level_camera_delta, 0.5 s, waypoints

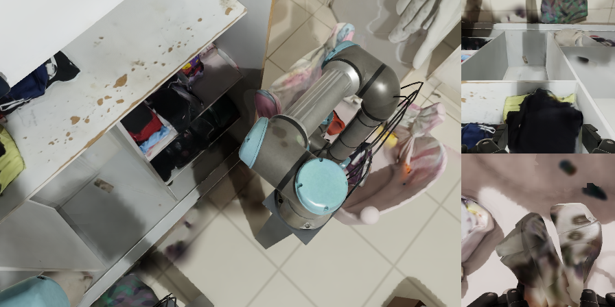R 363 1625 547, 2 100 -8, -95 5 31, 53. L -471 609 43, -34 89 30, -69 -2 -72, 88. Camera 907, 0 95 30, 100 0 0

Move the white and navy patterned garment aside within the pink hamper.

R432519492494506508461
